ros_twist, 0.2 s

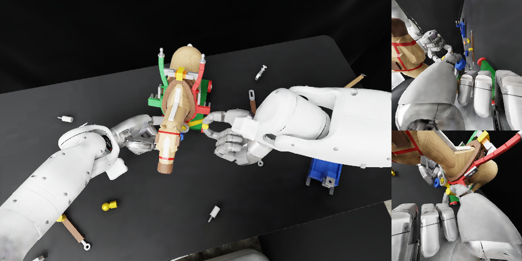R 468 -31 169, 53 81 -26, 49 -5 87, 13, tips -37 -89 191, -35 -109 191, -18 -80 94, 2 -81 88, 23 -81 82. L 470 44 107, -44 -85 -28, 83 -26 -50, 20, tips -39 85 193, -38 112 193, -17 77 97, 3 78 91, 24 78 85. Camera 265 36 727, 33 -7 -94, -21 -98 0

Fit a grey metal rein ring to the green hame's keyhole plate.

right_twist: {linear: {x: -0.016, y: -0.006, z: -0.029}, angular: {x: 0.44, y: -0.16, z: -0.31}}
right_gripper: {position: 0.000}
right_thumb: {thumb_x: 0.000, thumb_y: 0.000, thumb_z: 0.000}
right_index: {index_x: 0.000, index_y: 0.000, index_z: 0.000}
right_middle: {middle_x: 0.000, middle_y: 0.000, middle_z: 0.000}
right_ring: {ring_x: 0.000, ring_y: 0.000, ring_z: 0.000}
right_little: {little_x: 0.000, little_y: 0.000, little_z: 0.000}
left_twist: {linear: {x: 0.008, y: 0.105, z: -0.043}, angular: {x: 0.03, y: 0.00, z: 0.01}}
left_gripper: {position: 0.023}
left_thumb: {thumb_x: 0.000, thumb_y: 0.000, thumb_z: 0.000}
left_index: {index_x: 0.000, index_y: 0.000, index_z: 0.000}
left_middle: {middle_x: 0.000, middle_y: 0.000, middle_z: 0.000}
left_ring: {ring_x: 0.000, ring_y: 0.000, ring_z: 0.000}
left_little: {little_x: 0.000, little_y: 0.000, little_z: 0.000}
